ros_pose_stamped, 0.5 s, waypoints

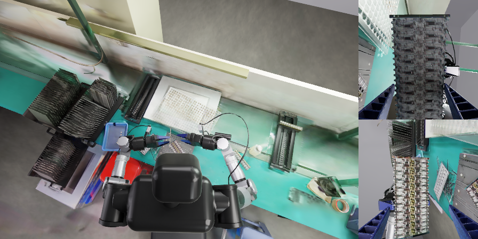R 364 -30 176, 32 90 -30, -10 -29 -95, 86. L 351 47 172, 22 -97 -7, 13 -5 99, 74. Camera 20 -39 1330, 38 1 -93, 1 -100 -1
right_pose: {position: {x: 0.3636, y: -0.0297, z: 0.1755}, orientation: {x: -0.796, y: 0.137, z: -0.098, w: 0.581}}
right_gripper: {position: 0.0864}
left_pose: {position: {x: 0.3510, y: 0.0466, z: 0.1718}, orientation: {x: 0.723, y: 0.124, z: 0.036, w: 0.679}}
left_gripper: {position: 0.0742}

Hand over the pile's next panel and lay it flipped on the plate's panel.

right_pose: {position: {x: 0.3693, y: -0.0247, z: 0.1796}, orientation: {x: -0.765, y: 0.178, z: -0.087, w: 0.613}}
right_gripper: {position: 0.0871}
left_pose: {position: {x: 0.3503, y: 0.0298, z: 0.1793}, orientation: {x: 0.683, y: 0.164, z: 0.030, w: 0.711}}
left_gripper: {position: 0.0338}
